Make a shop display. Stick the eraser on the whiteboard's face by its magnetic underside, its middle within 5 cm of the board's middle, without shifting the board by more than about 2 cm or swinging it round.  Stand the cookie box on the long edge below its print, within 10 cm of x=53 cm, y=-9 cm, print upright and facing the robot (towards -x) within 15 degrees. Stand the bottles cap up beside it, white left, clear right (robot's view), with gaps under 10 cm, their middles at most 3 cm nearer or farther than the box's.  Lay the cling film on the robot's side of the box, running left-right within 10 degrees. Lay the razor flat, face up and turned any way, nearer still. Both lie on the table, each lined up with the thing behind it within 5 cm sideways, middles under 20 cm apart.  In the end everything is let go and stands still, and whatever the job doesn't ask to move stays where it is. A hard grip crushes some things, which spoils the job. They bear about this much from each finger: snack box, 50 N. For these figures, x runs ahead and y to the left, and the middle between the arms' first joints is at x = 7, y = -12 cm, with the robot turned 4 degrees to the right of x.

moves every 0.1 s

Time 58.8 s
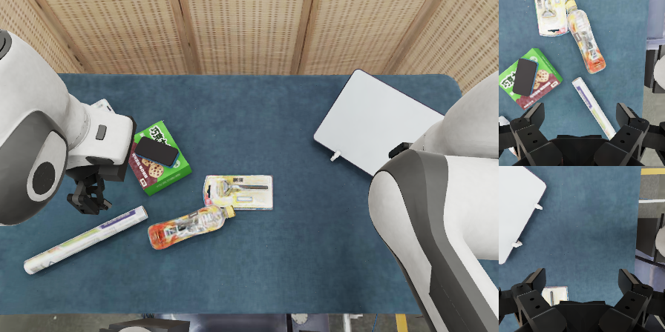C567 R564644290500600499493499400085e554559172 L438642300498600501492500400085e429559182

R507505503500500500460 L501498509500501501495
R515510507500499500460 L502497517501503502495
R535523516500498500460 L506502539502506505500
R553537524500497499467 L508510558502510508500
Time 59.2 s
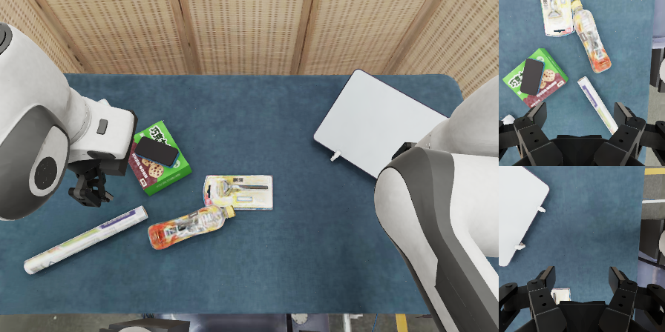C567 R568646292500600501493501400058e555557175 L439641305497600504490504401080e430558186

R566548529499496499477 L510530570501513512500
R570554530498495499486 L511549576500514513500
R558547526497495499495 L512569572499515514500
R545536522497496499500 L511581567498515514500
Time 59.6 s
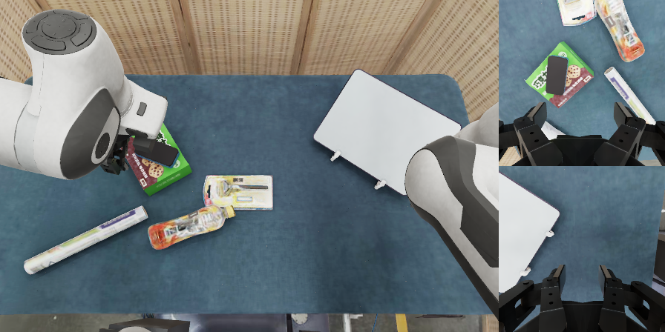C567 R585659298500600501495501400040e557553189 L441652324486598510476506403080e433552207

R528521516498496498500 L509585558498513513500
R516511511499497498500 L508584552499512512500
R509505507499497498500 L505567542499509510500
R506502504 L503552533500506507500
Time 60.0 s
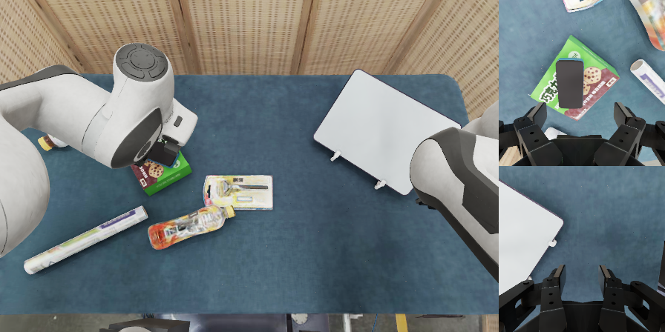C567 R590662301500600500496500400039e559551197 L443673335476596511464502407080e436551230

R506502502 L502530523500503504500
R505503502 L501515516
R504503501 L500505511
R504503501 L499502508
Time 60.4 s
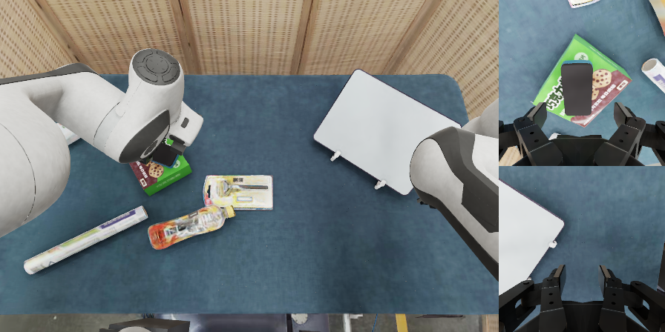C567 R590662302501600500498500400039e559551197 L444680339474596511461500408080e436553239

R503502501 L499502506
R502501501 L499503505
L500503504
L500504503
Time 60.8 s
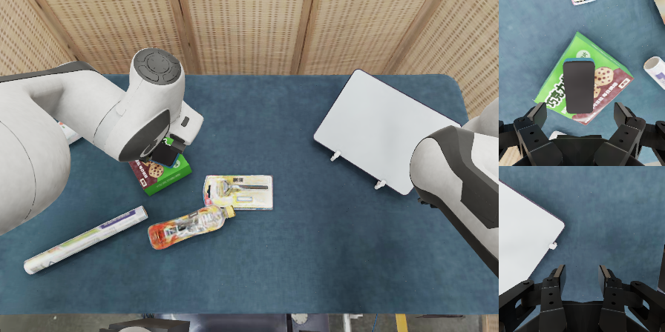C567 R591663302501600499498500400039e559551198 L444680340473596512461501408080e436553240

L501503503
L500502502
hold
hold
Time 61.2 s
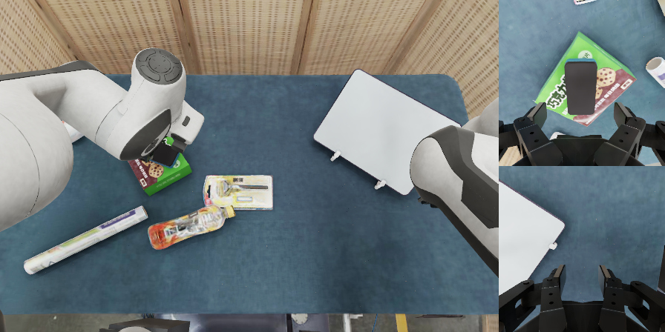C567 R591663302501600500498500400039e559551198 L444681341473596512461501408080e436553241

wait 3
L499504500
L498508501
L494523502
L491536504
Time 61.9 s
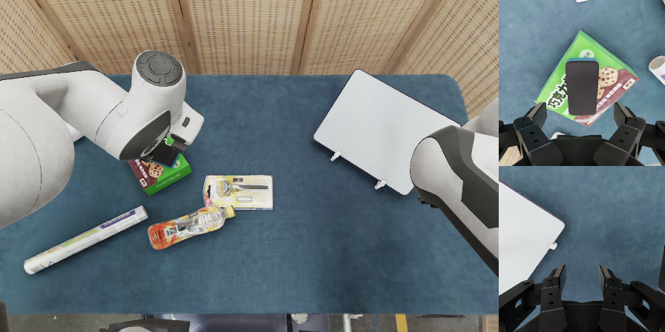C567 R591663302501600500498500400039e559551198 L443683342473595513461501408080e436554243

L488545504
L487548504
L489540503
L492531504
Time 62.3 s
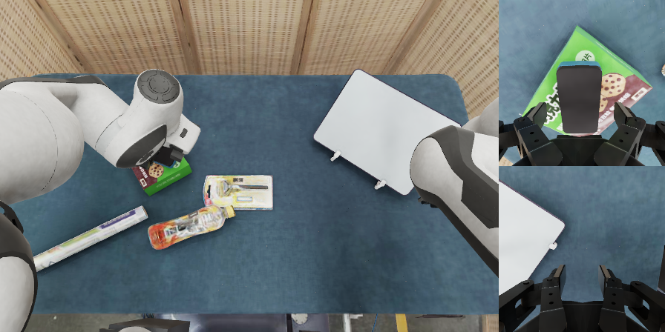C567 R591663302501600500498500400039e559551198 L440694342473595512461501408080e436557252

L495518505
L497510505
L497504504
L497501503
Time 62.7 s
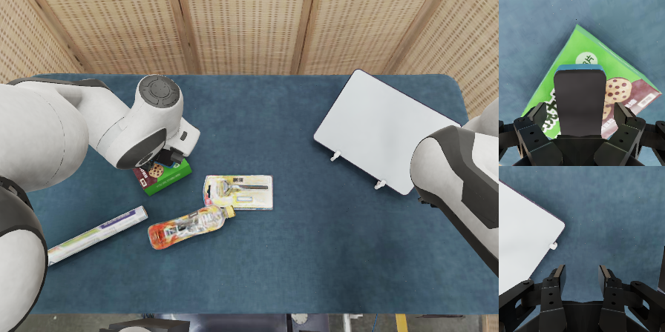C567 R591663302501600500498500400039e559551198 L440699343473596512461500408080e435559256

L497501503
L498501502
L498501502
L498501501
L499501501500500500460
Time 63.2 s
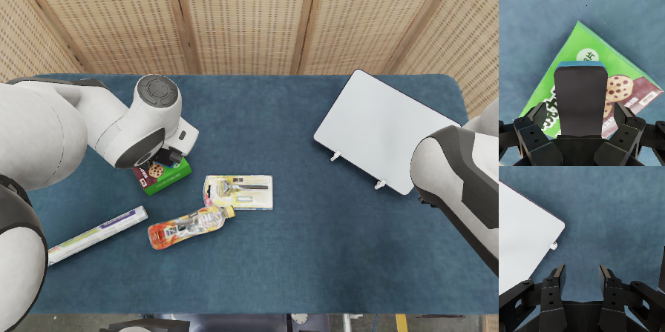C567 R591663302501600500498500400039e559551198 L439699343473596512461501408078e435559256

L500501500500500500460
L501501500500500501460
L502501500500500501460
L502500500500500500460
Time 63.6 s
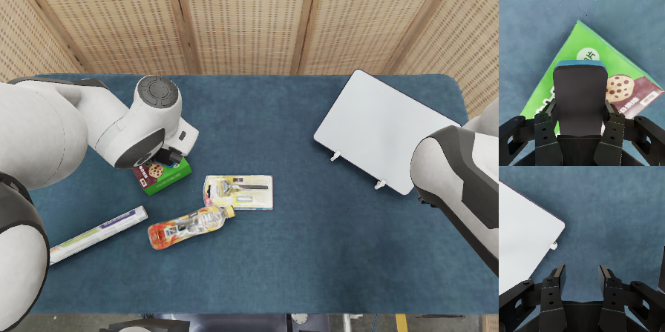C567 R591663302501600500498500400039e559551198 L438700343473595512461501408050e435559256

L501500500500500500460
L500495499500500500460
L500489499500500500460
L505475499501497499490
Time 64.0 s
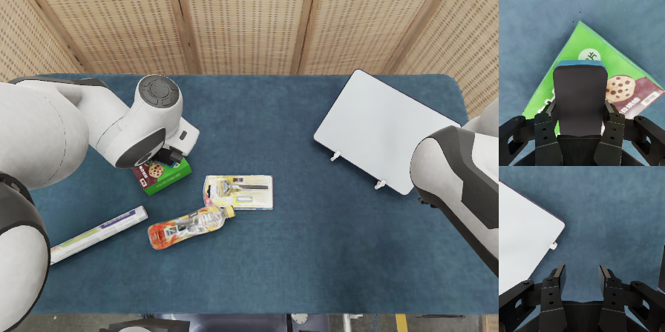C567 R591663302501600500498500400039e559551198 L439699344473595513461501408049e435559256

L510462499502494497490
L529452496504484492490
L545446494507475488490
L564448491509465483490
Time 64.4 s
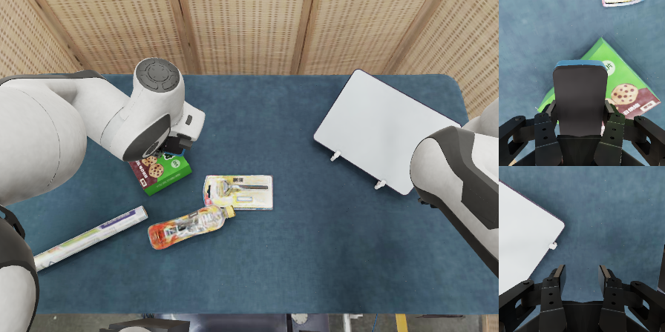C567 R591663302501600500498500400039e559551198 L448689346480597515478510403049e437556250

L576452489510458480490
L582458487508454478490
L583463487507453476490
L583467489504452475490
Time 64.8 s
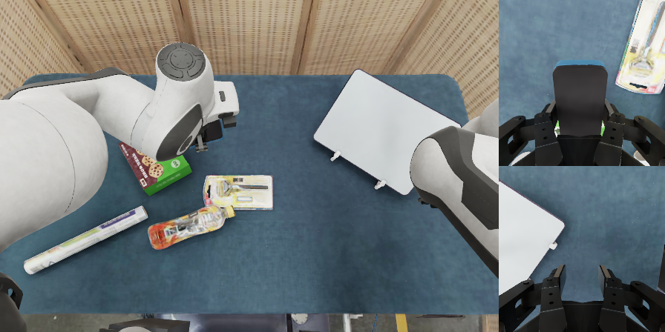C567 R591663302501600500498500400039e559551198 L474677345495598519526520405049e440554242

L584470492503451474490
L585474495501451473490
L586478496499451472490
L588483497497452472490
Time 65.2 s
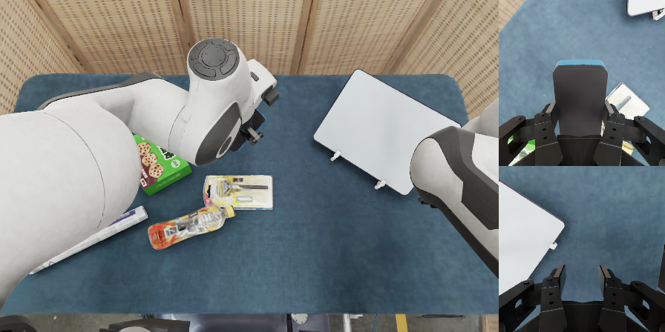C567 R591663302501600500498500400039e559551198 L500670343511597522572508431049e443554240

L589489499495453471490
L591495500492453470490
L592499502490454469490
L592504503487454469490
